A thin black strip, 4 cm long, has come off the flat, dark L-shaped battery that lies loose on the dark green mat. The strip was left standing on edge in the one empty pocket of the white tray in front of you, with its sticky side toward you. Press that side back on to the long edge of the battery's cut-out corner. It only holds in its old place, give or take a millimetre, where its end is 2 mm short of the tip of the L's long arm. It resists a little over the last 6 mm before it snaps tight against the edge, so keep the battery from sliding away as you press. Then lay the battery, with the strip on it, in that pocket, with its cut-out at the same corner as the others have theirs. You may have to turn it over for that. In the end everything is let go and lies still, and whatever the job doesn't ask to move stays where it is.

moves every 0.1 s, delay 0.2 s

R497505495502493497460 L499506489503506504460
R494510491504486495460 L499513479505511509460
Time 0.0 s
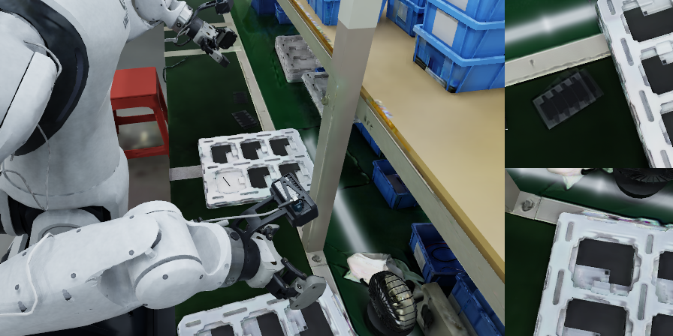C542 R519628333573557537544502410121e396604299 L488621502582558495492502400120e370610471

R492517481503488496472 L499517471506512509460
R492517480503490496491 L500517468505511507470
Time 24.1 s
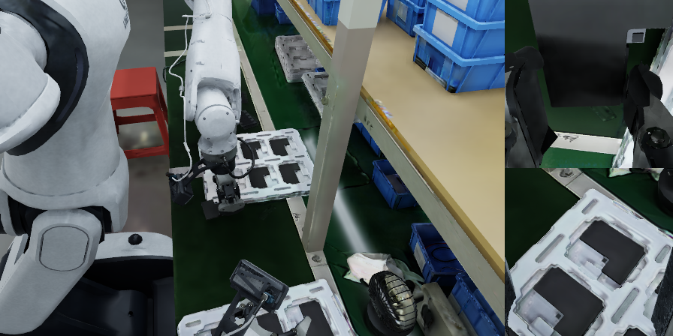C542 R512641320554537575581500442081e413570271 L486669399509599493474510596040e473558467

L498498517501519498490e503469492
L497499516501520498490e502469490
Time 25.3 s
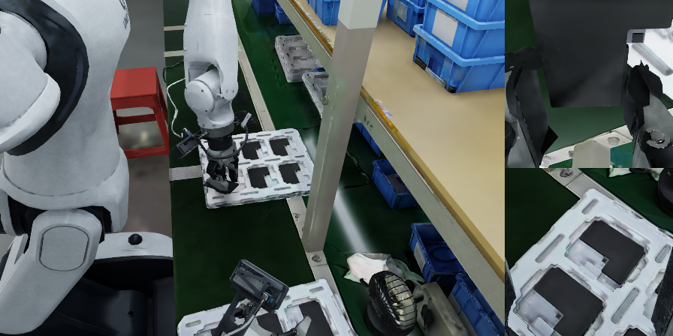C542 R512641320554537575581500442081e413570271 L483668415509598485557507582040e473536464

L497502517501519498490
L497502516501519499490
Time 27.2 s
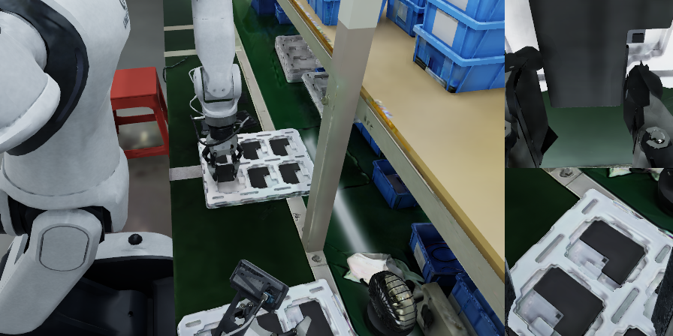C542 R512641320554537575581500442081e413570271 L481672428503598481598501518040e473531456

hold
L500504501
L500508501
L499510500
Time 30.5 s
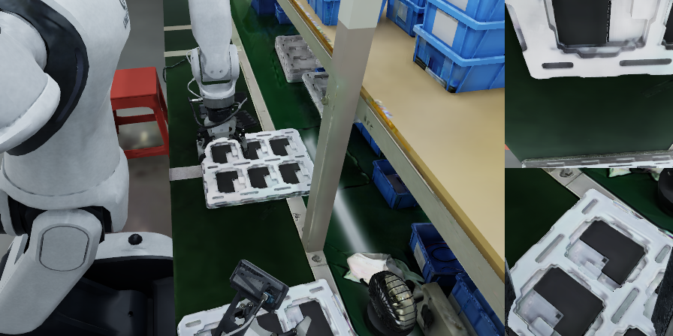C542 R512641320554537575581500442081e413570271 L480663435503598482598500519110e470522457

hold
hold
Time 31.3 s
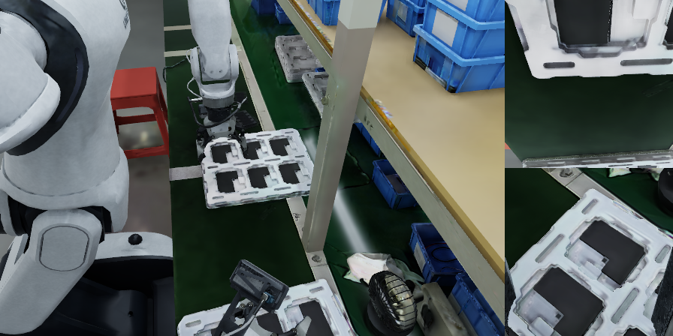C542 R512641320554537575581500442081e413570271 L480663435503598482598500519110e470522456

hold
hold
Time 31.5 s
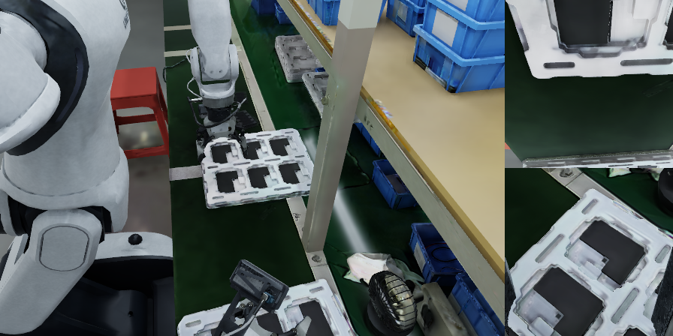C542 R512641320554537575581500442081e413570271 L480663435503598482598500519110e470522456

hold
hold
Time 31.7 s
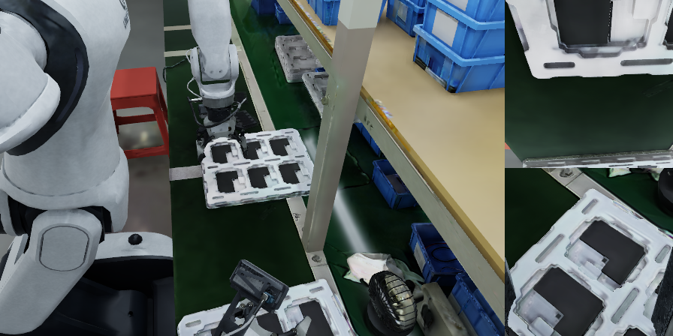C542 R512641320554537575581500442081e413570271 L480663435503598482598500519110e470522456

hold
hold
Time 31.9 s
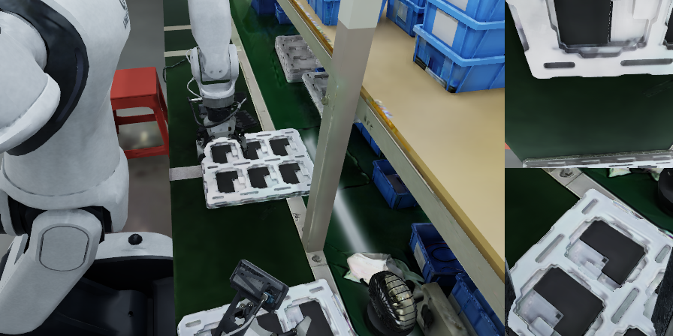C542 R512641320554537575581500442081e413570271 L480663435503598482598500519110e470522456

done
